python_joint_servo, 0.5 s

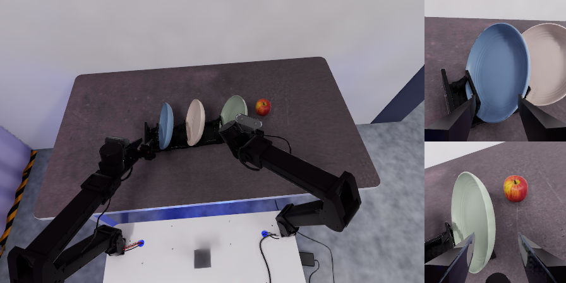R joints 38 74 56 -29 47 48, 333 -201 202, 81 -27 -52, -39 -91 -14, 46. L joints -20 58 35 -1 5 -10, 319 174 190, 82 -40 -41, -35 -91 20, 46. Camera -161 -45 941, 52 -3 -86, -10 -99 -3
right.servo_j([0.665, 1.292, 0.978, -0.510, 0.818, 0.840])
right.gripper.move(0.046)
left.servo_j([-0.347, 1.019, 0.615, -0.018, 0.079, -0.183])
left.gripper.move(0.046)

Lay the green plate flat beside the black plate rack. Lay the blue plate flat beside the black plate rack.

right.servo_j([0.644, 1.804, 1.630, -1.234, 0.821, 1.159])
right.gripper.move(0.044)
left.servo_j([-0.260, 1.327, 0.941, -0.286, 0.450, 0.035])
left.gripper.move(0.045)
